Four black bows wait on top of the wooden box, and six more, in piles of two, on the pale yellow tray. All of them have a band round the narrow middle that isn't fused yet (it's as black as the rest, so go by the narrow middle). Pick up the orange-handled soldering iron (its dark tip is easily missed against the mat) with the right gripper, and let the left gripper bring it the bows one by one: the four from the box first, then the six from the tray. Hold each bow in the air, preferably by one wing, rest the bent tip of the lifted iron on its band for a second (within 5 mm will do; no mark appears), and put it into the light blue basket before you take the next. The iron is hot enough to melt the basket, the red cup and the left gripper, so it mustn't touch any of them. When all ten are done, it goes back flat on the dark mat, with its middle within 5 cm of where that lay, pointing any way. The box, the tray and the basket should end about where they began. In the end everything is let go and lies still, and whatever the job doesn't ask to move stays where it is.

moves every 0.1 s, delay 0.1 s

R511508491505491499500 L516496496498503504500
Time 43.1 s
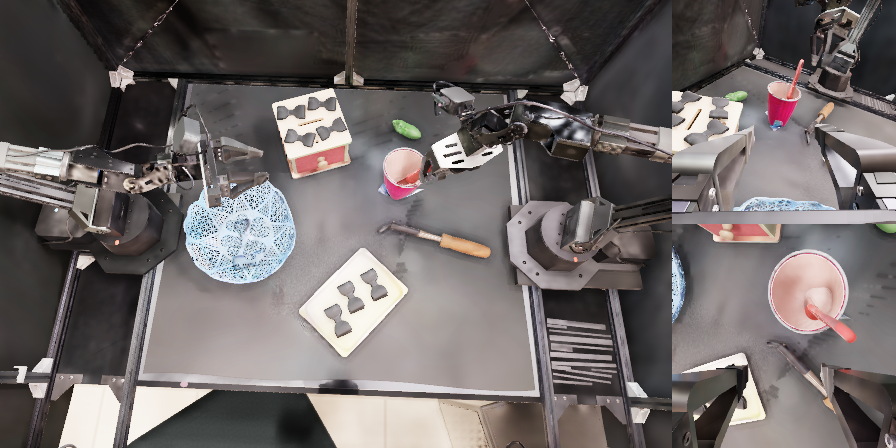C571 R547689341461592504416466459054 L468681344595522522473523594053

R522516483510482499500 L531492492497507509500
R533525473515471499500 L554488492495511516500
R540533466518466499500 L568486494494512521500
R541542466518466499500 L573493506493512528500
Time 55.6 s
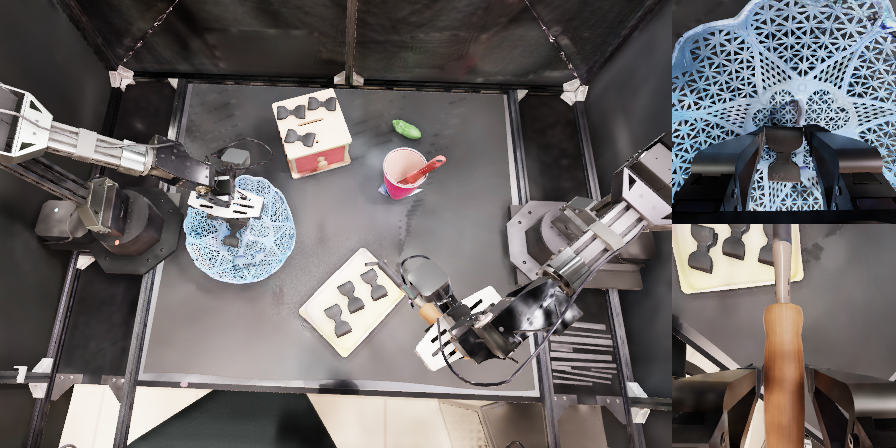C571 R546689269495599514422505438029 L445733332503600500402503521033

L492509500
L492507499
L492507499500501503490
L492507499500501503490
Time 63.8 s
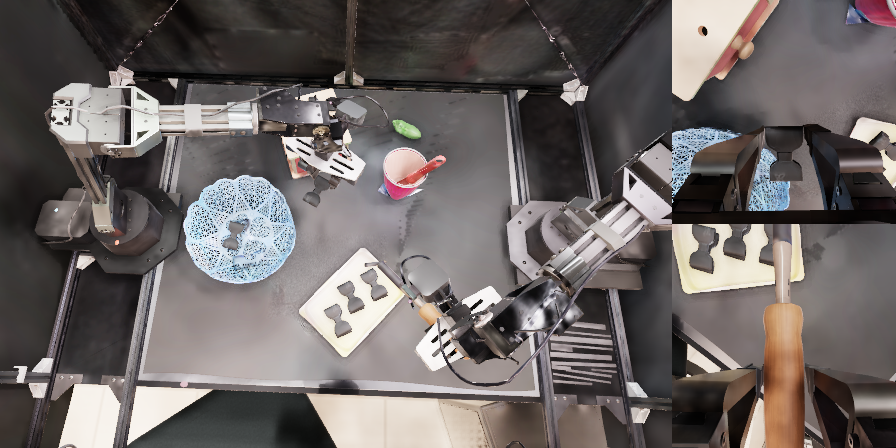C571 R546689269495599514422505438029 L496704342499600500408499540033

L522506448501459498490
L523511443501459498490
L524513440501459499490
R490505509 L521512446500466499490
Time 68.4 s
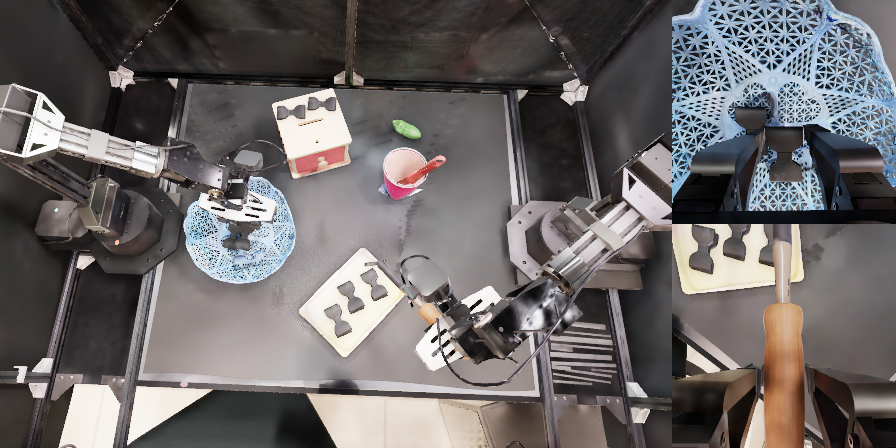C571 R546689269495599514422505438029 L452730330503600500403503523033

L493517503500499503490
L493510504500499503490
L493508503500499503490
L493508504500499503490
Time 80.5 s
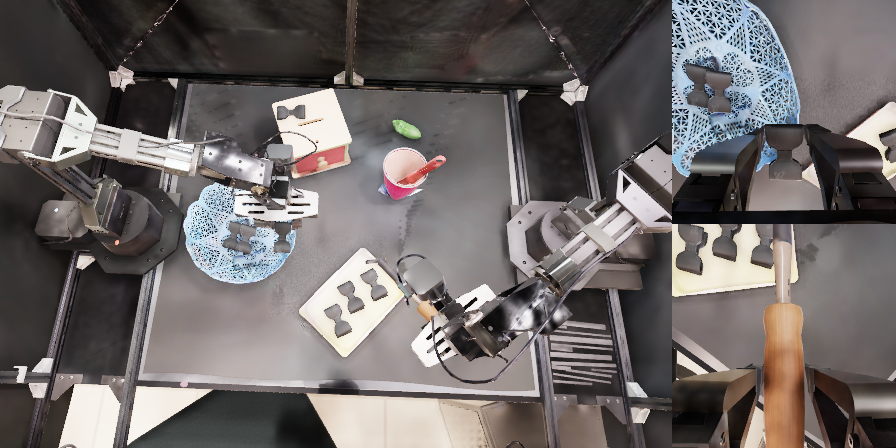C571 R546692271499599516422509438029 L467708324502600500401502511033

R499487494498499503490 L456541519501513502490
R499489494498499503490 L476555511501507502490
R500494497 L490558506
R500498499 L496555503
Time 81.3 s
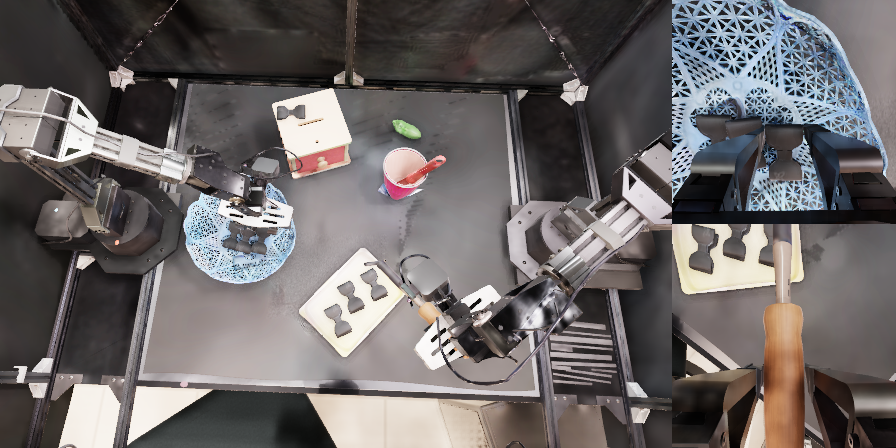C571 R546689269495599514422505438029 L460732328503600500402503522033

L492509503
L491508503500500504490
L491508503500500504490
L493506503
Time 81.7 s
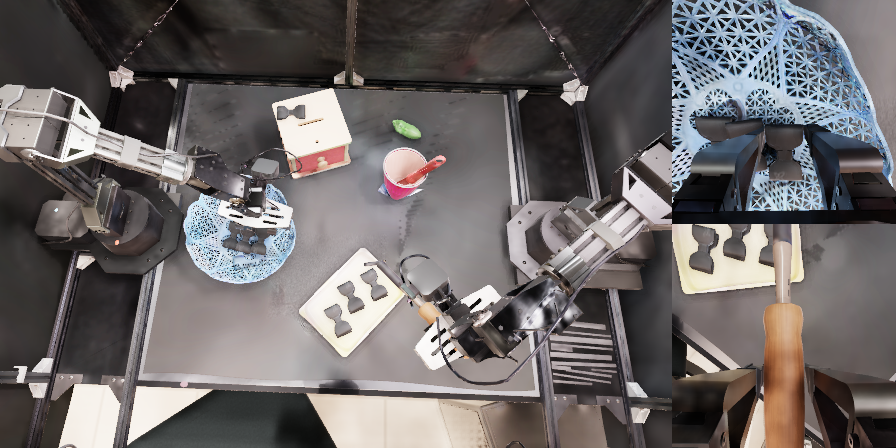C571 R546689269495599514422505438029 L459734328502600500403502522033

L496504502
L498502501
hold
hold
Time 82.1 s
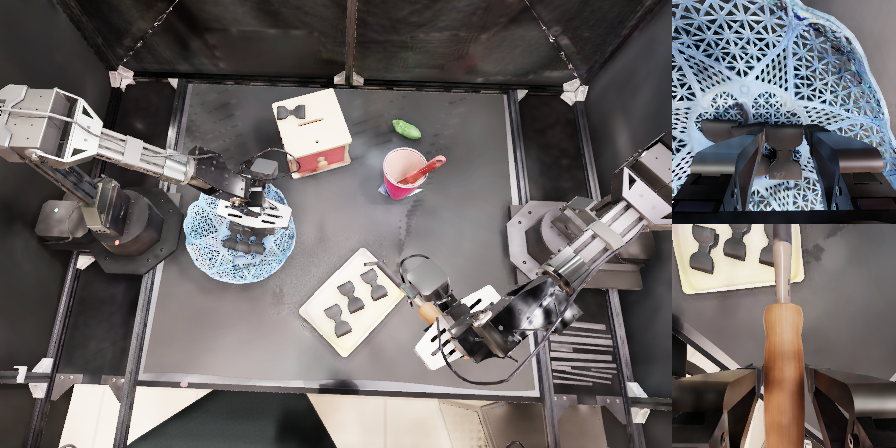C571 R546689269495599514422505438029 L458735329500600500402500522033

hold
L500500500500500500514
L500500500500500500514
L500500500500500500511
hold
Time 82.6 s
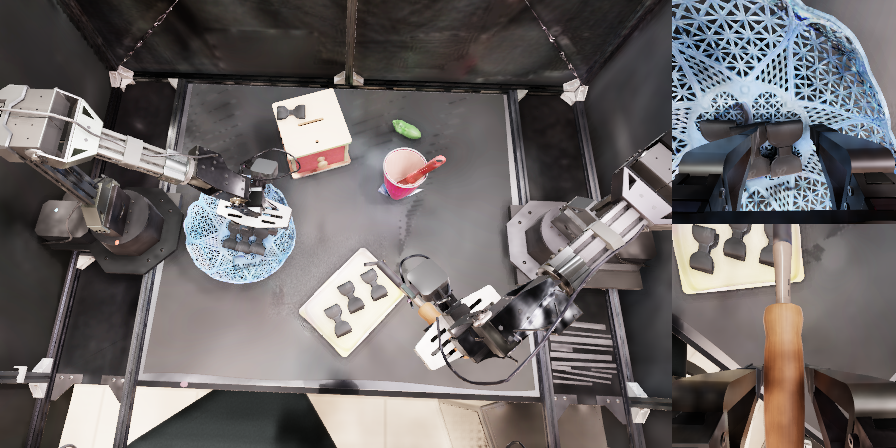C571 R546689269495599514422505438029 L458735329500600500402500522045

hold
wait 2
L499484500
L500466500
L503441501
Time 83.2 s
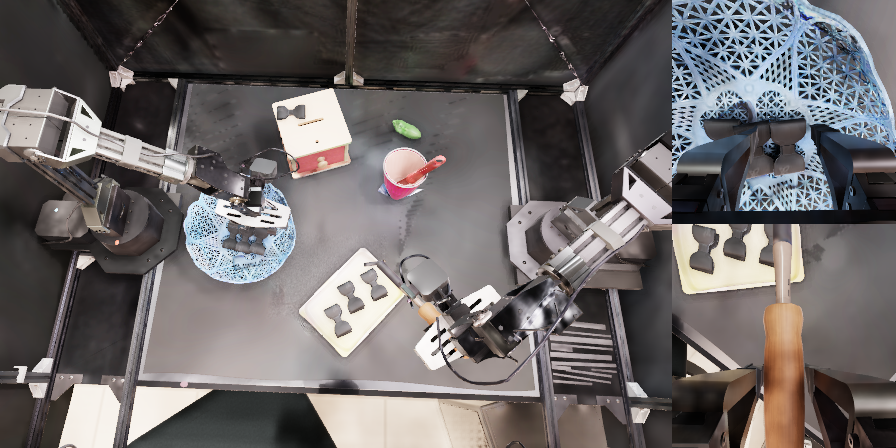C571 R546689269495599514422505438029 L456731329498600500402498522046

L506425502500502497500
L512428520500515497500
L518437538500526497500
L523459555500535498500
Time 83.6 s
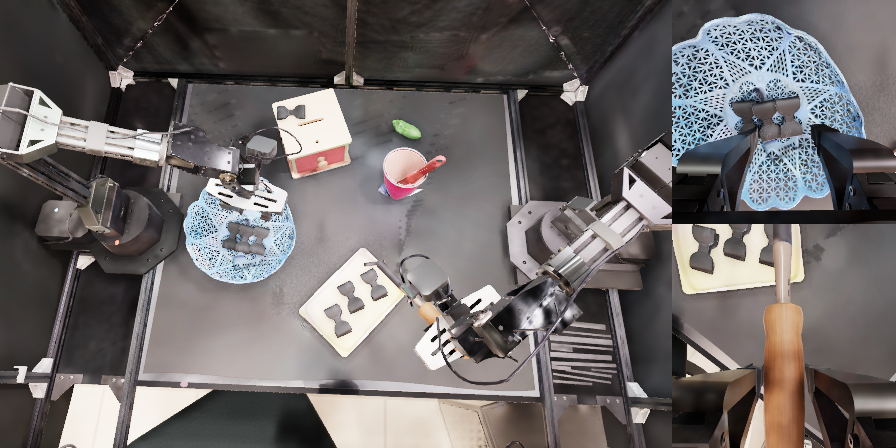C571 R546689269495599514422505438029 L459709334498600500408499540046

L526477563500540498500
L527489566501542498505
L527492567501542498505
L528492567501543498500
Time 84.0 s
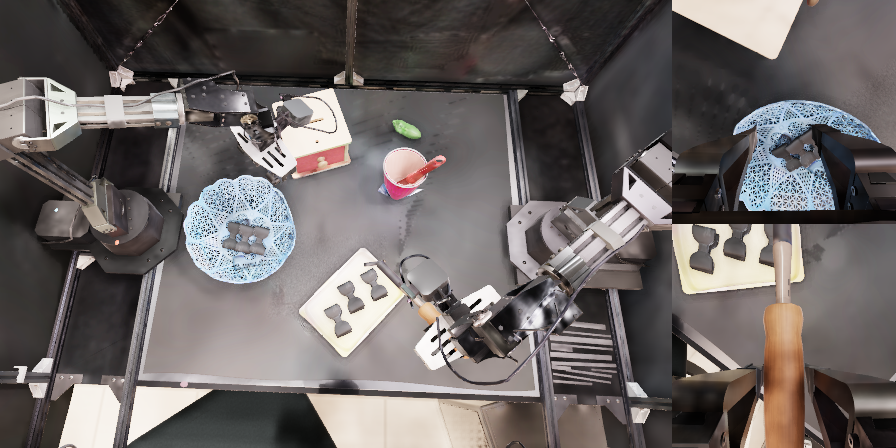C571 R546689269495599514422505438029 L467705356499600499444500583050

L529492567500543498500
L528494568501536497500
L528497568501529497500
L525499558501516497500
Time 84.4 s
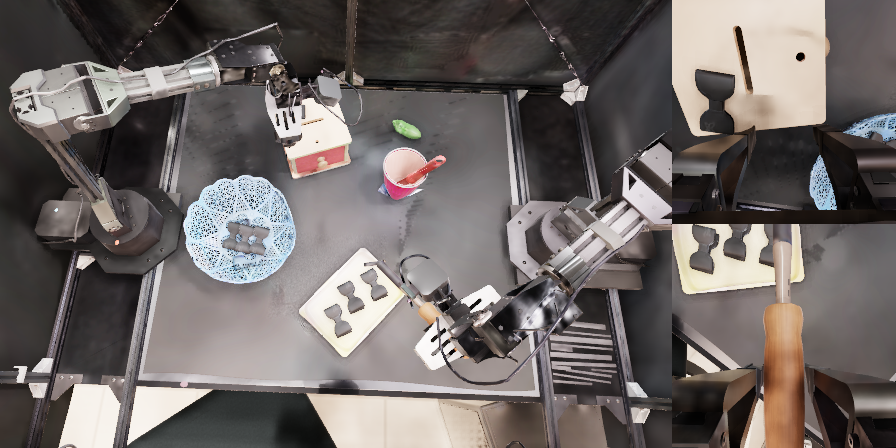C571 R546689269495599514422505438029 L476706380498600499491501600050

L522500549501505497500
L515496528501501497500
L509492513502500497500
L508490504502500497500
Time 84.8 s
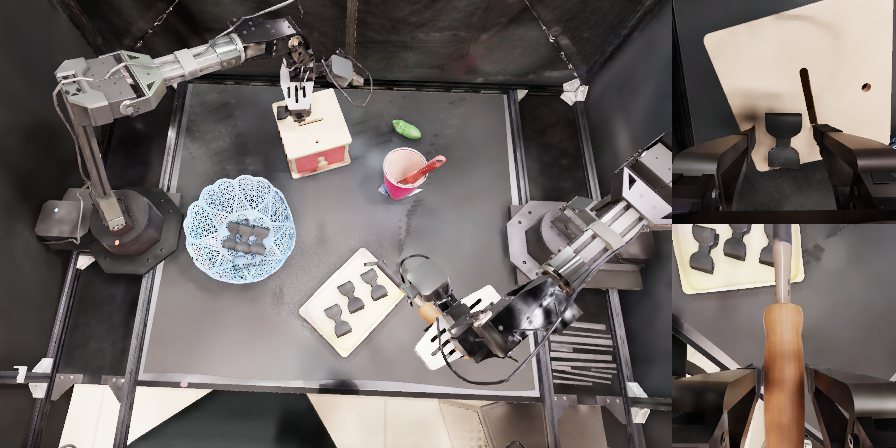C571 R546689269495599514422505438029 L480708392498600498495502600050

L508489501502500497500
L507490500502500497500
L507489500502500497500
L506491500
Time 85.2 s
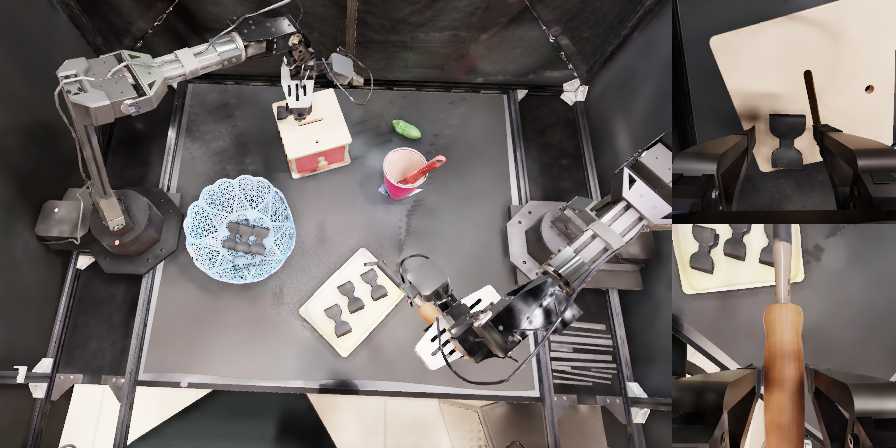C571 R546689269495599514422505438029 L480708392499600499495501600050

L505492499
L503494499
L502495499
L501495500
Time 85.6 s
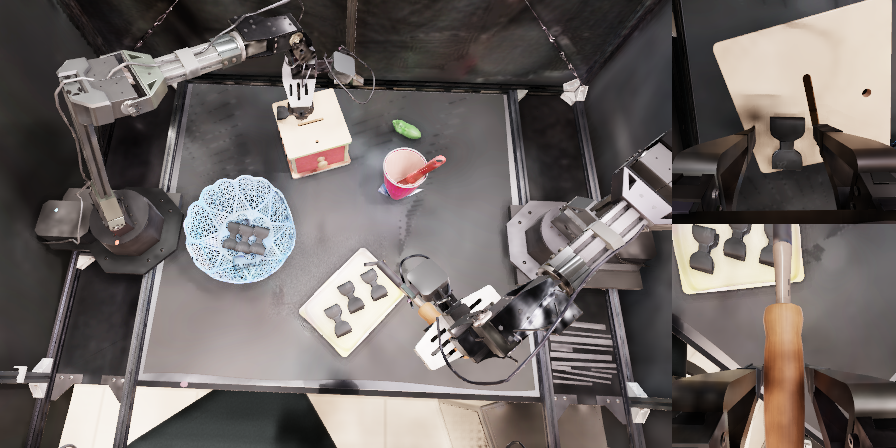C571 R546689269495599514422505438029 L482707392500600499495501600050

L501496500
hold
hold
hold
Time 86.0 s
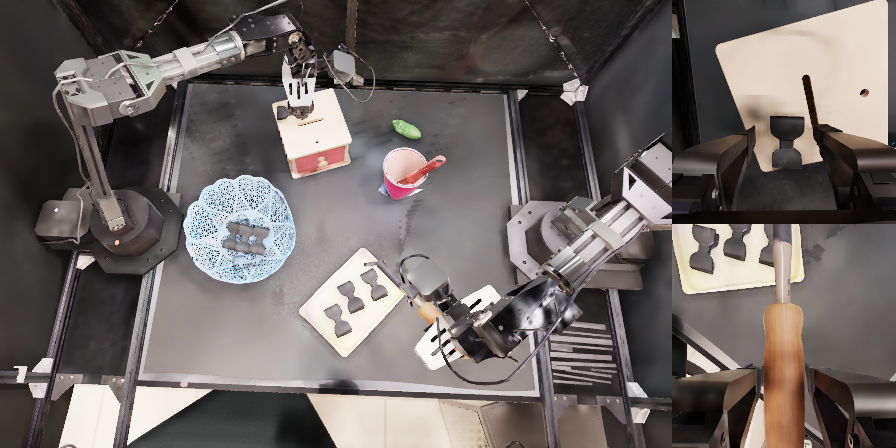C571 R546689269495599514422505438029 L482706392500600500495500600050

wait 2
L500510500
L500520499
L499518498
L497514497
L496511497498501502500
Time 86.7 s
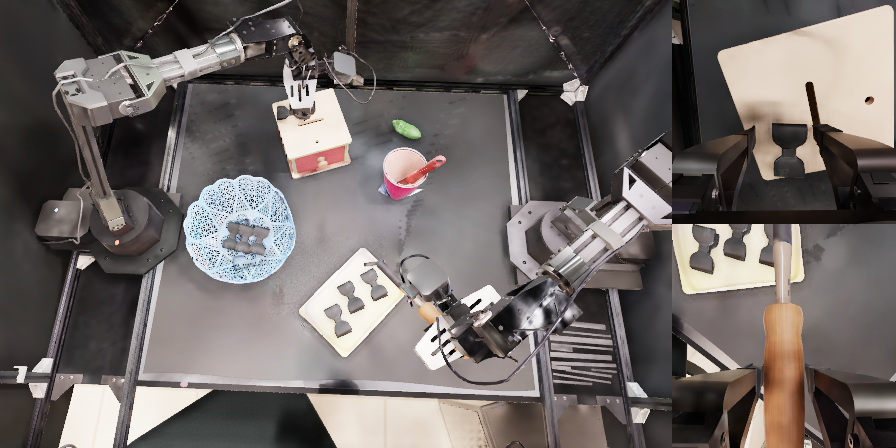C571 R546689269495599514422505438029 L483708393503600502495499600050

L496511497498501503500
L496510497498500503500
L497509498
L497507498
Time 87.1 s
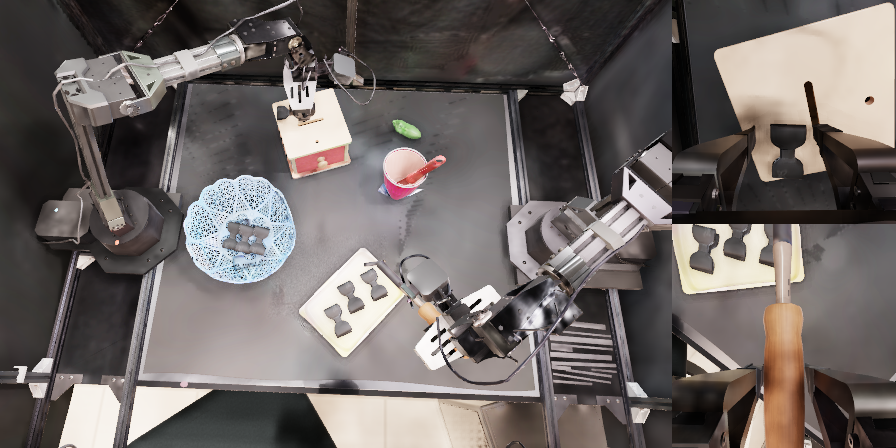C571 R546689269495599514422505438029 L482709392502600501495499600050

L498505499
L499503500499501501466
L499501500500500500466
L500500500500500500478
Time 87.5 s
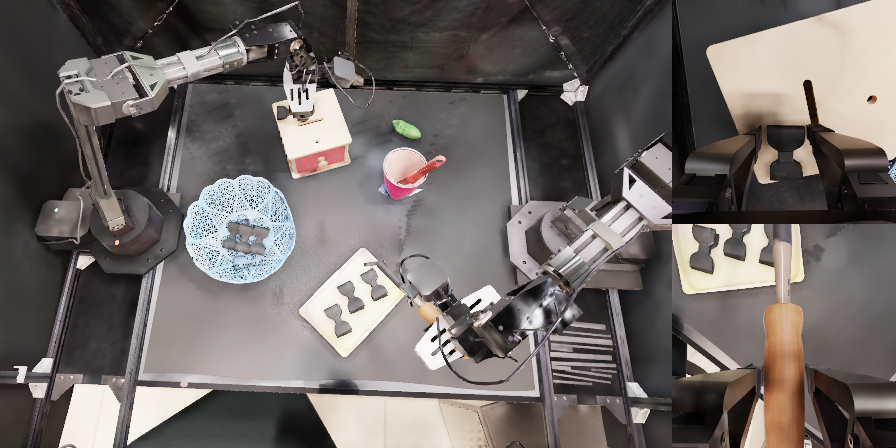C571 R546689269495599514422505438029 L482710392501600500495500600033

L500500500500500500483
L500500500500500500483
L500500500500500500483
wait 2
L500484499
L501469497500498500490
L509467480501483499490
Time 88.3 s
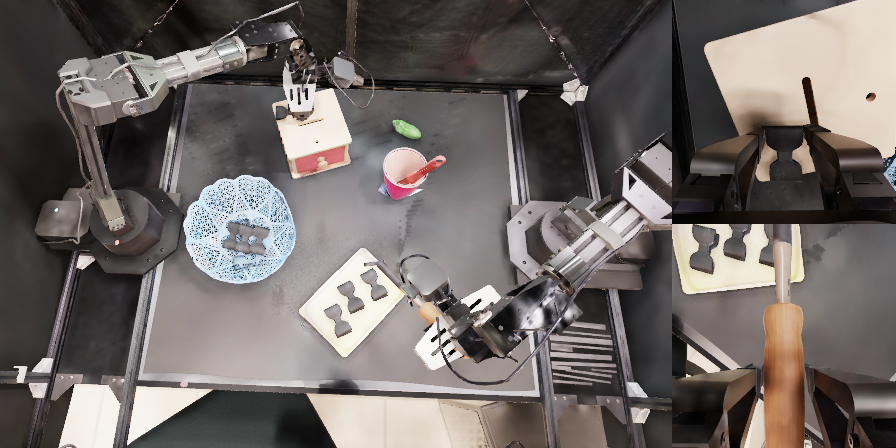C571 R546689269495599514422505438029 L481709391498600498495502600033

L517471462502468498490
L522480449502462497490
L521488445502461497490
L518493445502460498490
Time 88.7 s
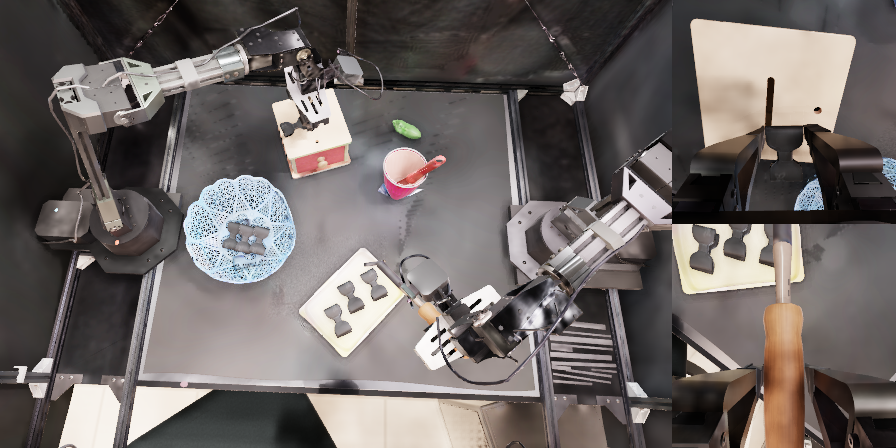C571 R546689269495599514422505438029 L487704376499600499450500587033

L518494446501460498490
L518495446501460498490
L518495447501459498490
L519497444502460498490
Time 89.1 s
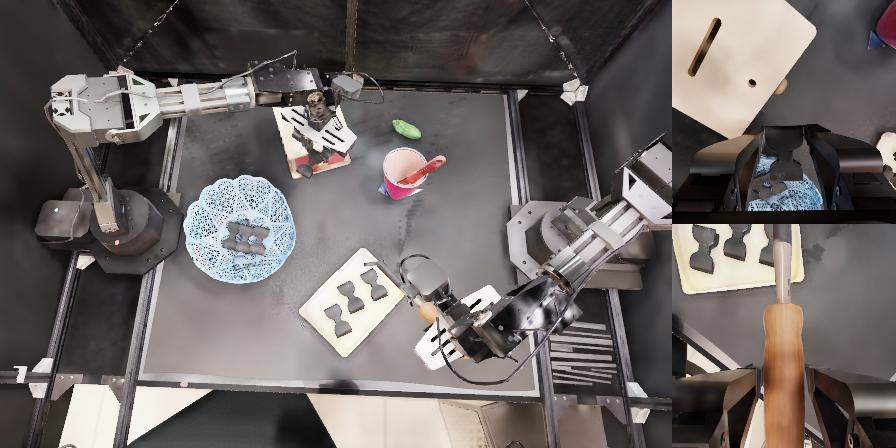C571 R546689269495599514422505438029 L493704356499600499412500548033

L520501441501460499490
L522506437501462499490
L524511436501465499490
L524513436501467499490
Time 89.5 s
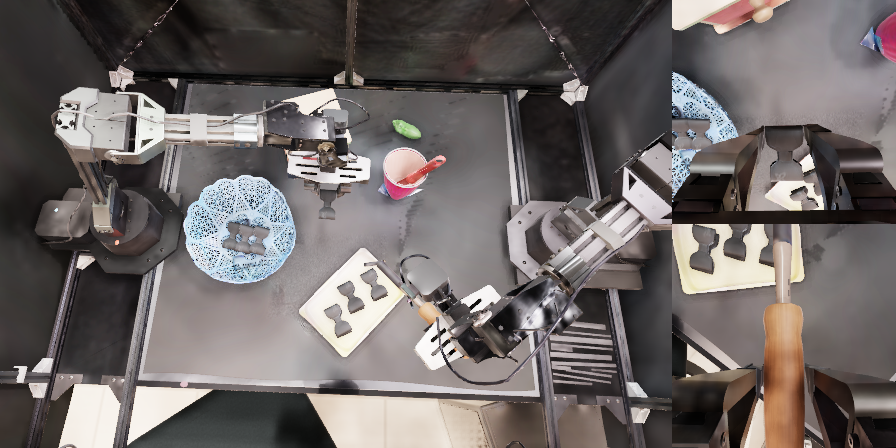C571 R546689269495599514422505438029 L499707330499600500400499493033

L525513437501469499490
R491504509 L521510449501476498490
R481508517 L517508461501482498490
R481513518 L511502480500490498490
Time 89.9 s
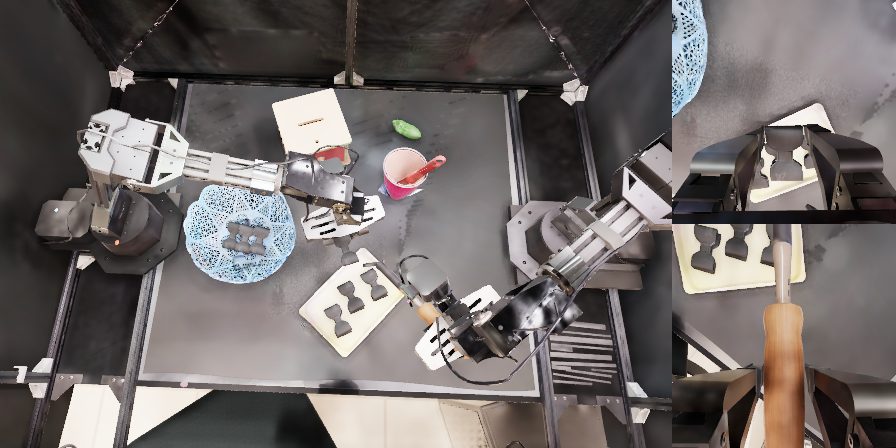C571 R544689270494599513423504437029 L504712313499600500406499466033

R486517514 L507498495500495499490
R494515507 L505496501
R499513504 L504497503
R501510504 L503497503
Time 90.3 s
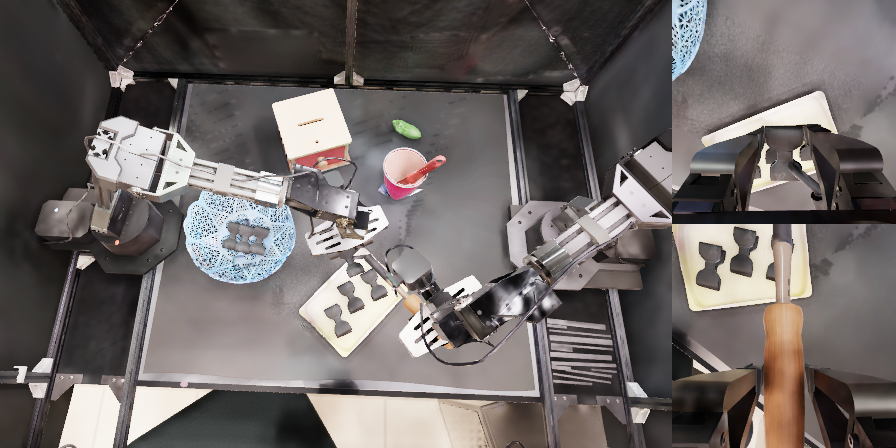C571 R540692273494599513422503438029 L505712310499600500407499463033

R501508504 L503496503
R501507504 L502497504
R501507504 L502498503
R501507504 L501499502
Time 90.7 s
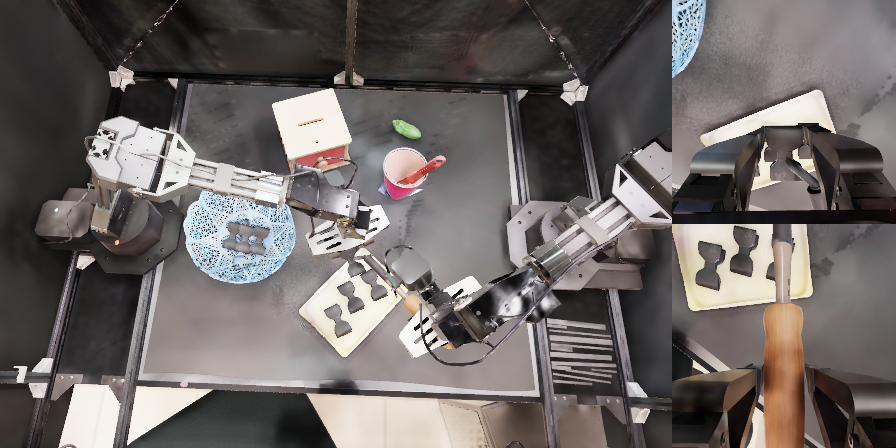C571 R540693273494599513422503438029 L506712310500600500407500462033

R501506503 L500500502
R500503502 L500500502
hold
hold
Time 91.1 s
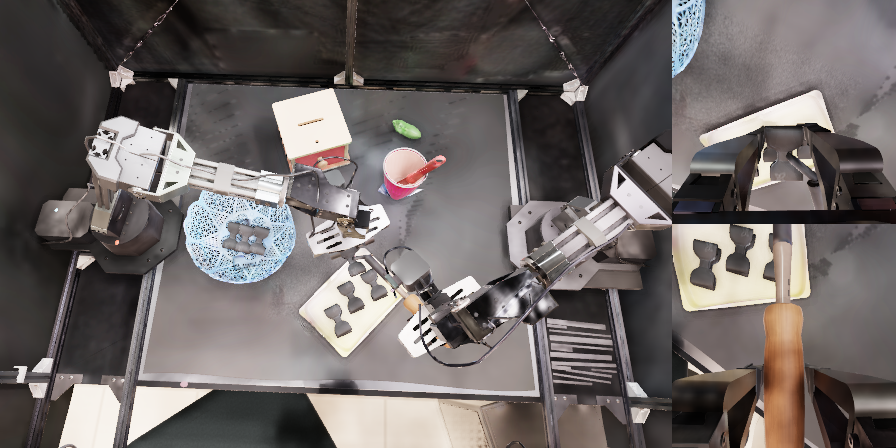C571 R540694274495599514422505438029 L506712311500600500407500462033

hold
hold
hold
hold
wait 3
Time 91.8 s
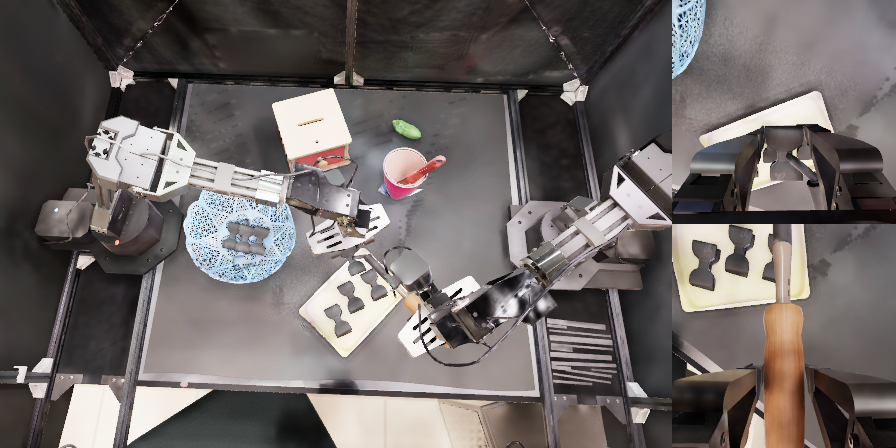C571 R540694274495599514422505438029 L506712311500600500407500462033

hold
hold
hold
hold
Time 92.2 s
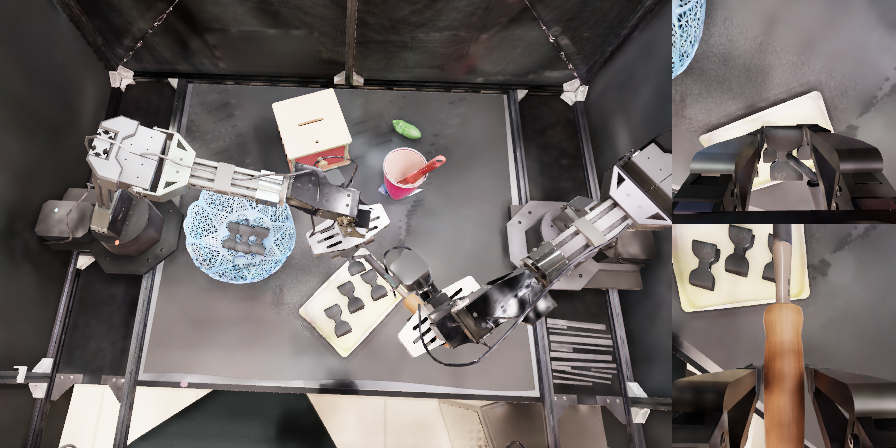C571 R540694274495599514422505438029 L506712311500600500407500462033

R509489493 L487499502500502500490
R519480485 L475499506
R534474481 L454495511500504499490
R544470477498499503490 L440492515500505499490
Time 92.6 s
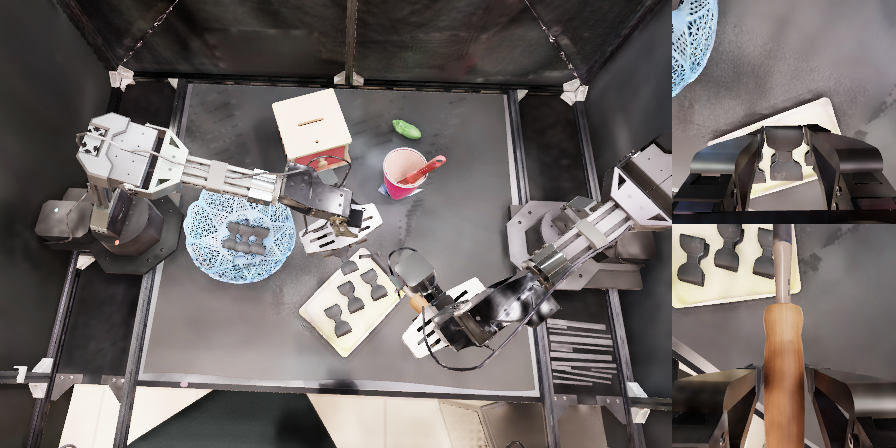C571 R546692272498599516421509439029 L498712313499600500407499464033

R549471481498499503490 L431493519500506499490
R551476487 L428495519500506499490
R545480491 L427497519500506500490
R539483493 L426499519501506501490
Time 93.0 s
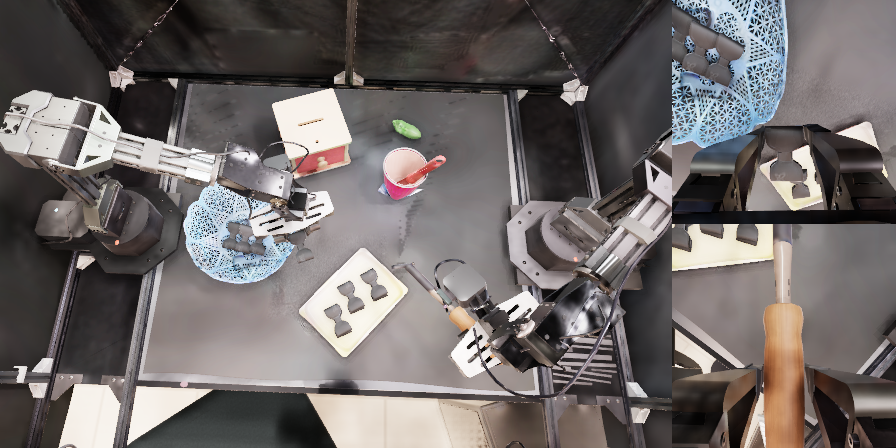C571 R562685266497599515422507438029 L474709319501600500404501471033

R524488496 L426502519501506501490
R512493498 L427504519500506501490
R504495500 L437520516500504502490
R502496500 L447535513500503502490
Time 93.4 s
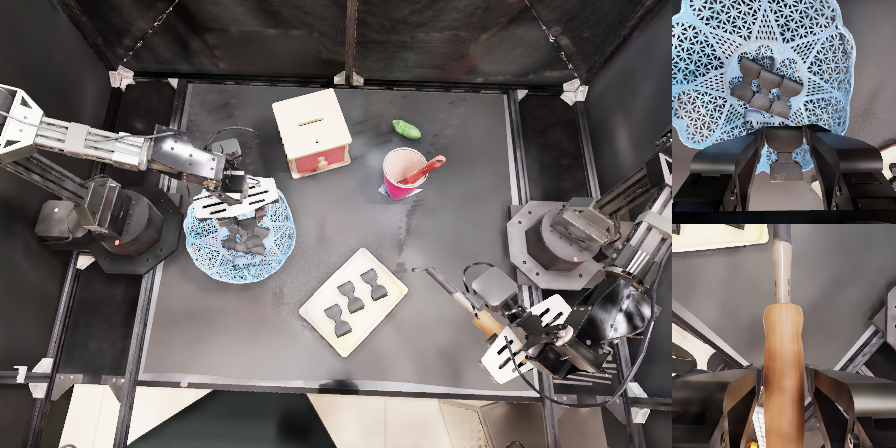C571 R568683265497599515422507438029 L450709326502600500403502477033

R502496500 L465548508501502502490
R502496500 L478555506
R502497499 L486552504
R501498499 L488548503500501503490
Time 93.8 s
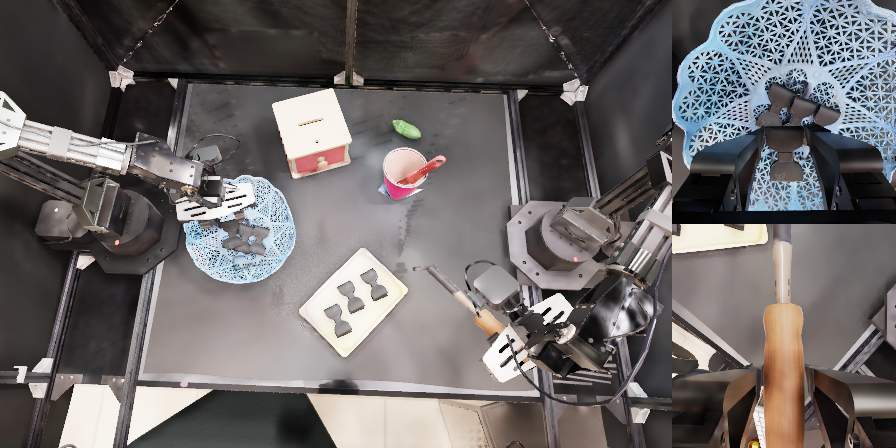C571 R568682265496599514422506438029 L443724328503600500403503478033

L490531502500501504490
L491518501500501504490
L492510501500501504490
L492508501500501503490
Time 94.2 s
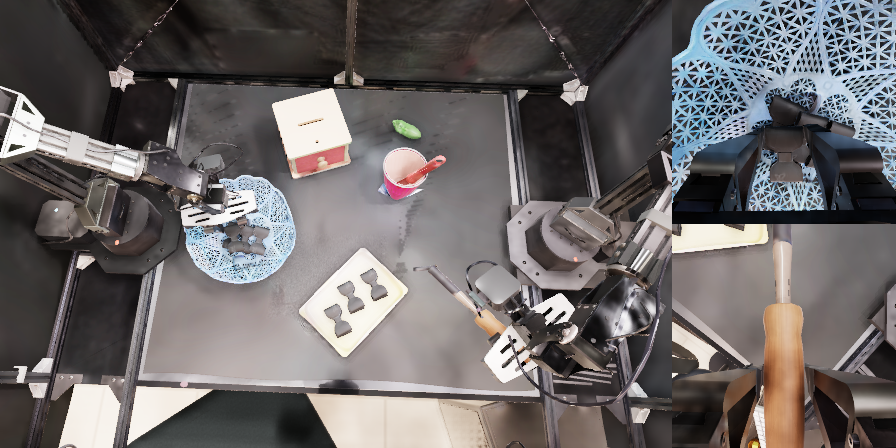C571 R568682265496599514422506438029 L442730328503600500402503478033

L492508500500501503490
L492507500500500503490
L494505500
L497503500
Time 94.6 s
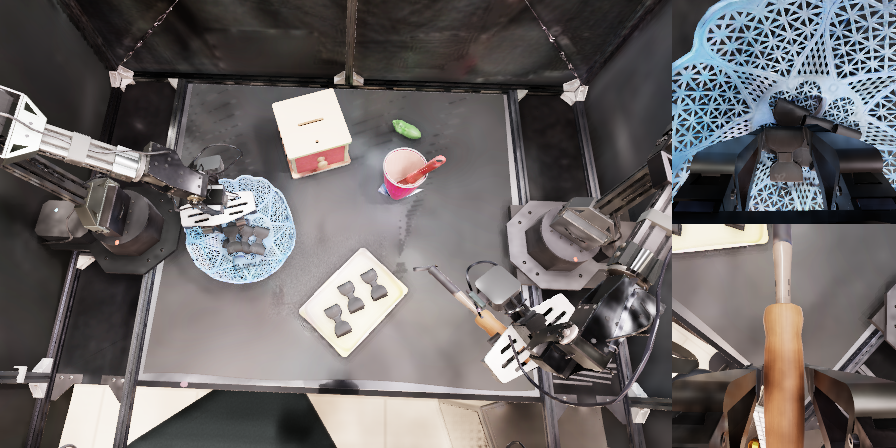C571 R568682265496599514422505438029 L441732329501600500402501479033

L497502500
hold
hold
hold
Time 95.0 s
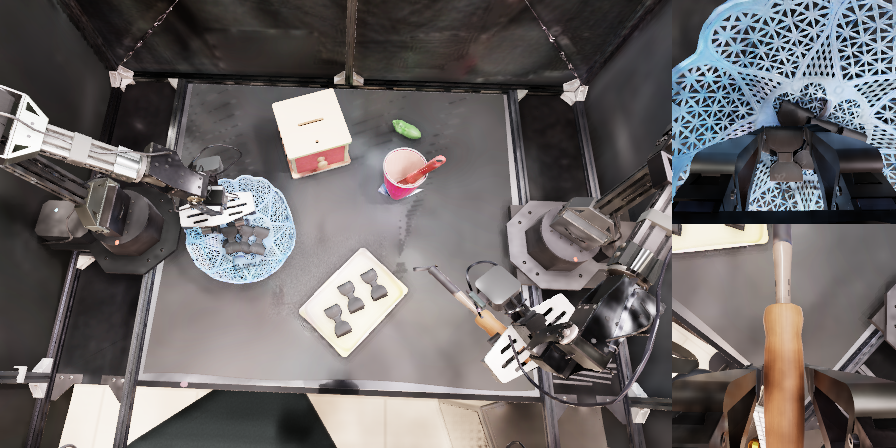C571 R568682265496599514422505438029 L440732329500600500402501479033

hold
L501500500500501500514
L501500501500500500514
L500500500500500500511
hold
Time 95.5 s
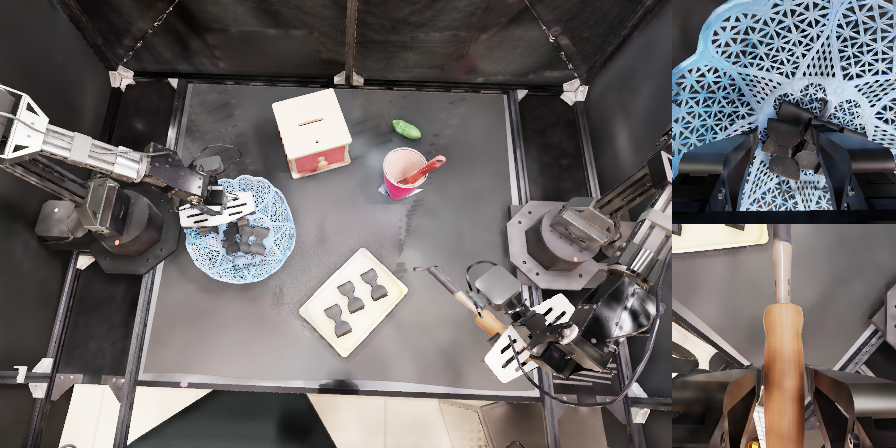C571 R568682265496599514422505438029 L440732329500600500402500479046

hold
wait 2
L500484500
L500468500
L508446498
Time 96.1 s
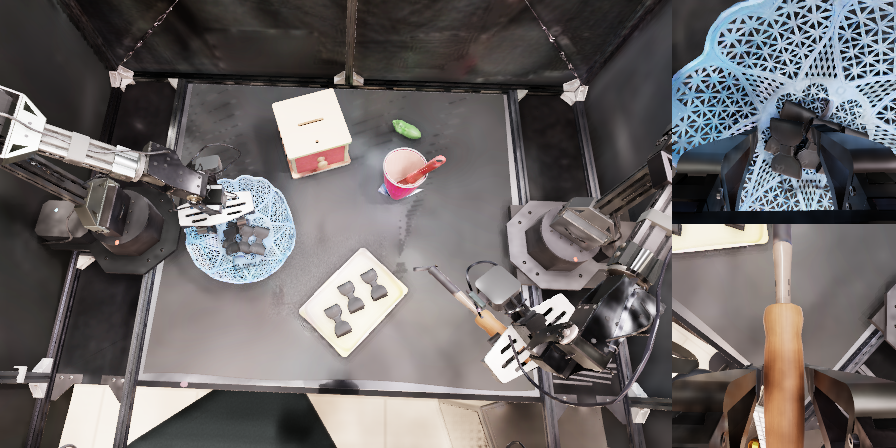C571 R568682265496599514422505438029 L439728329499600500402499479046

L514433495500499499500
L533444485500496499500
L550460475500495499500
L563480468500494498500
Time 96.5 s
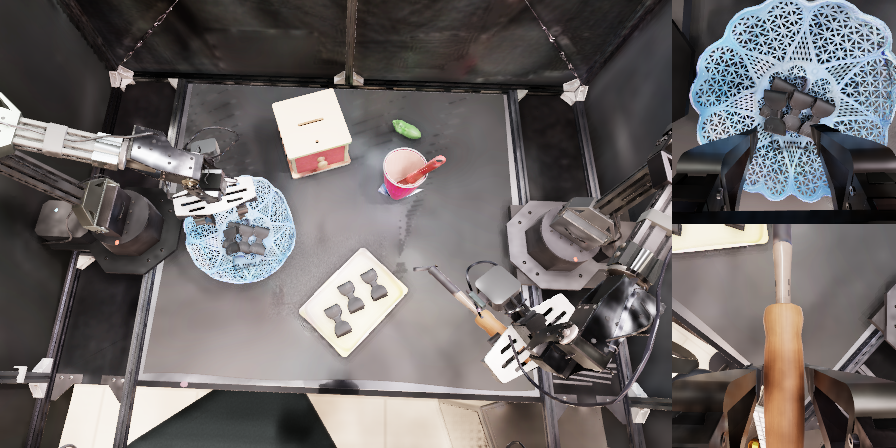C571 R568682265496599514422505438029 L448710325499600500404499473046

L567492466500494499500
L570498465500493499500
L570500465500493498500
L570499464500493498500
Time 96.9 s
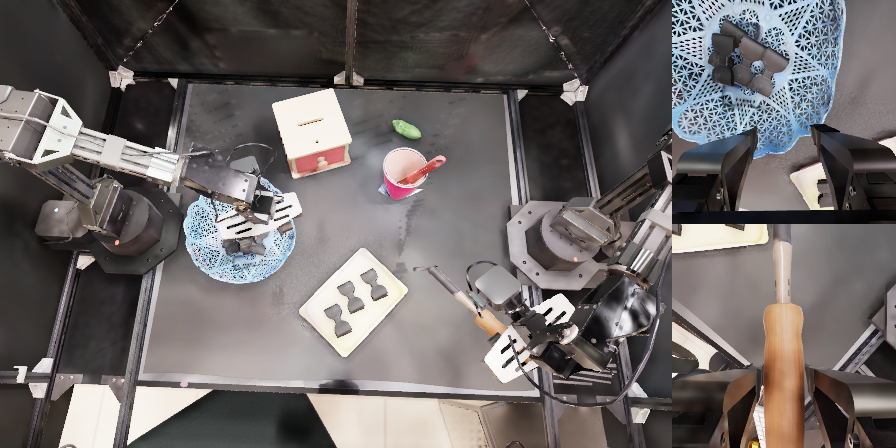C571 R568682265496599514422505438029 L471710314498600501407499464046

L570498464500493498500
L568502464499493498500
L566506465499493498500
L552520471499496498500
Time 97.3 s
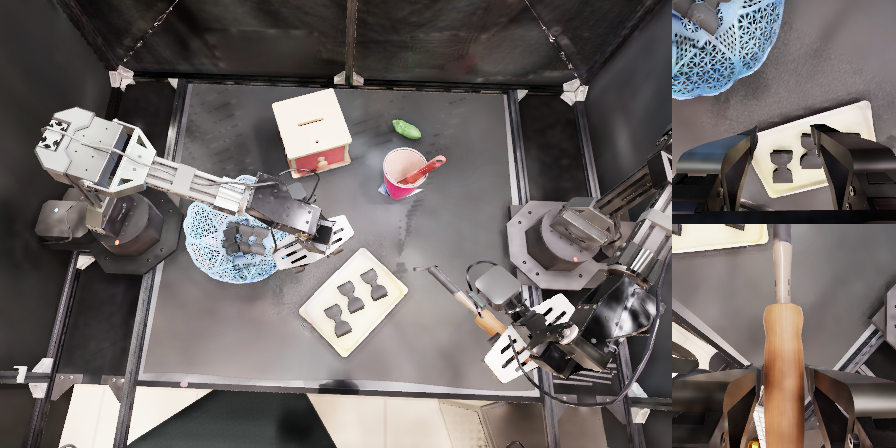C571 R568682265496599514422505438029 L495714303498600501411498454046

L539533477500498497500
L525534484500499497500
L517530487499500497500
L511513491499501497500
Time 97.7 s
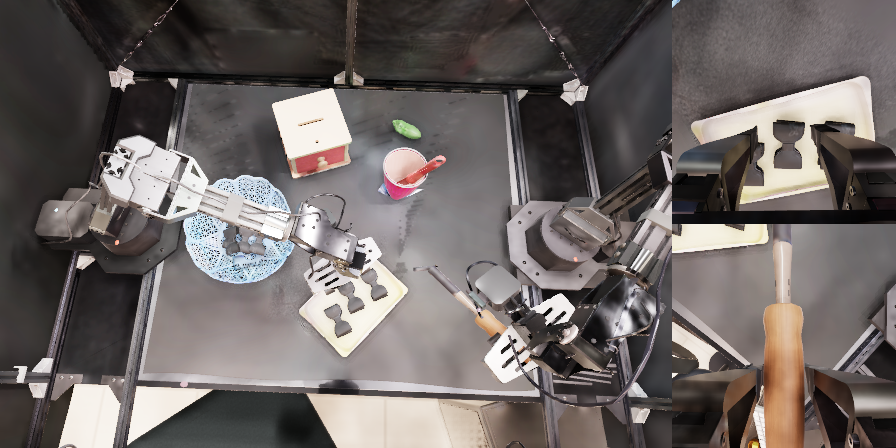C571 R568682265496599514422505438029 L504730298497600501412498452046

L508499493499501496500
L506490493499501496500
L505489494499501497500
L503489494
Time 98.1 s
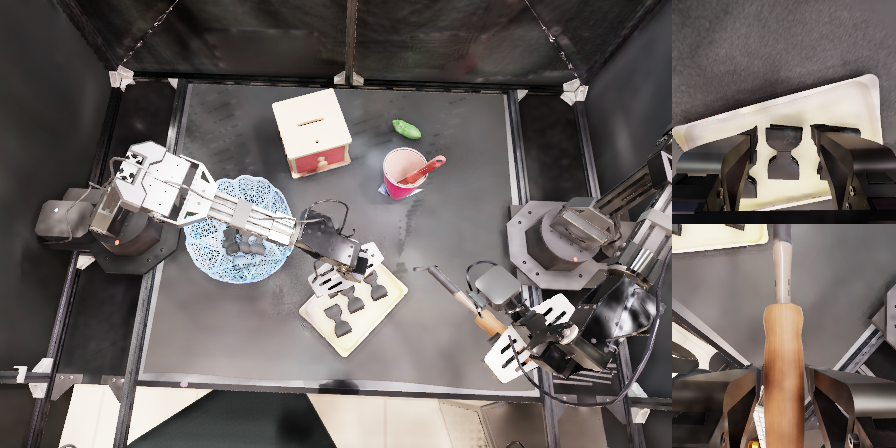C571 R568682265496599514422505438029 L505732298497600501412498452046

L503489494
L504489495500501497500
L503490496
L503491497
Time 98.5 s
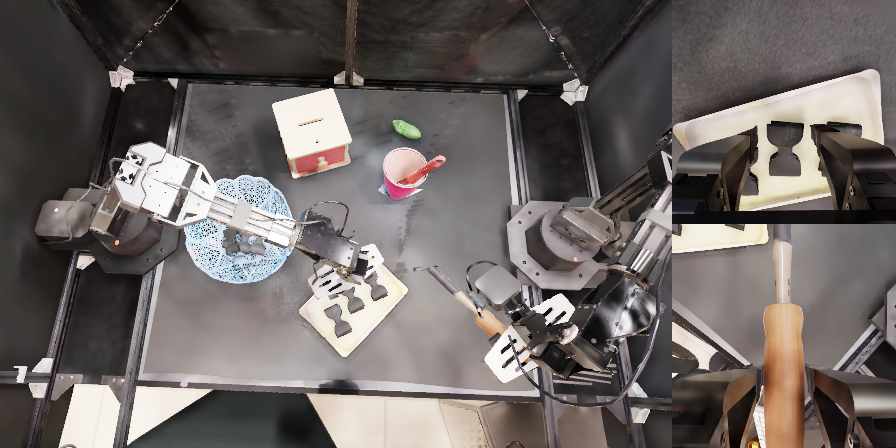C571 R568682265496599514422505438029 L505732296498600501412499453046

L502493500
L502495501
L501497501
hold
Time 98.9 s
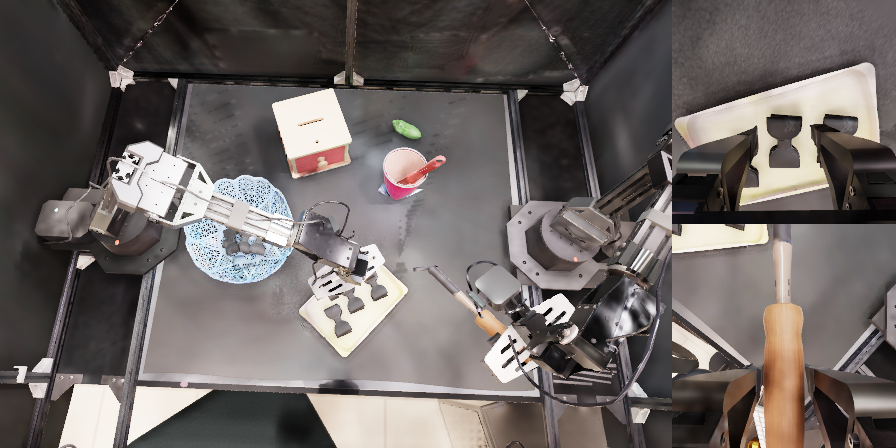C571 R568682265496599514422505438029 L506730296500600501412500453046

hold
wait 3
L499511500
L499521499
L498520499
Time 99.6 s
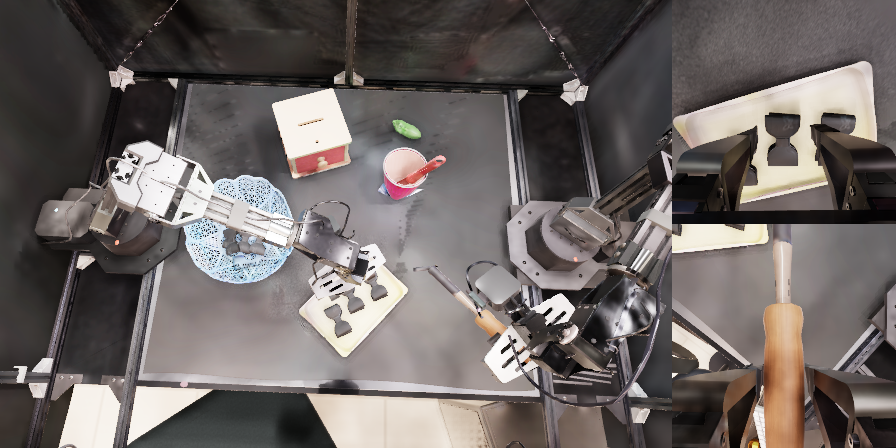C571 R568682265496599514422505438029 L507730296502600500412502453046

L495518500
L493516501500500504500
L493516501500500504500
L493515500500500503500
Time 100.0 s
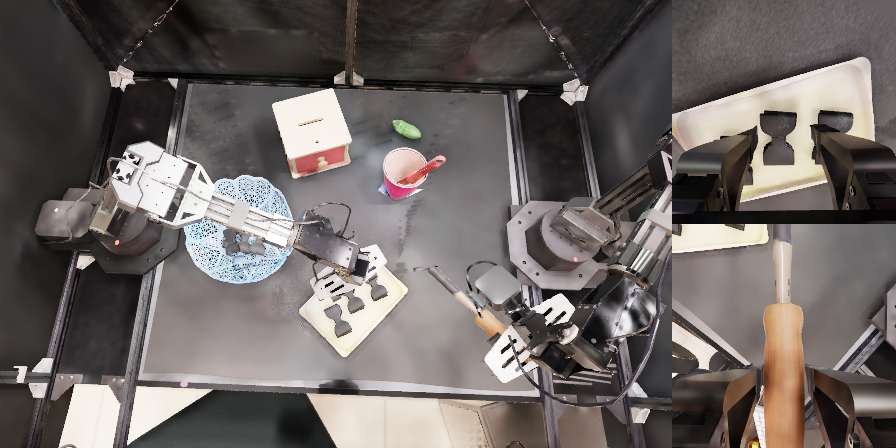C571 R568682265496599514422505438029 L507731295503600500412502452046

L493515501501500503500
L495511501
L496507501
L498503500500500501470
